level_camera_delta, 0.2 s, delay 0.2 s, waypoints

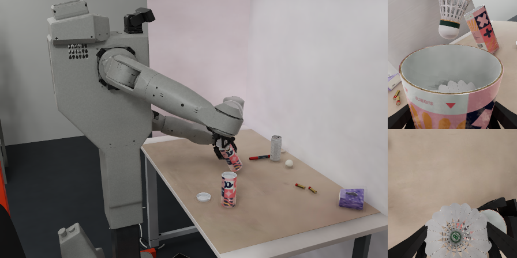R 137 727 1800, -24 94 22, -24 -28 93, 58. L 183 831 1890, 25 5 -97, -85 48 -19, 67. Camera 941, 0 34 94, 100 0 0

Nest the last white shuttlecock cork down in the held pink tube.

R486472533494514510499 L500501500500498500493
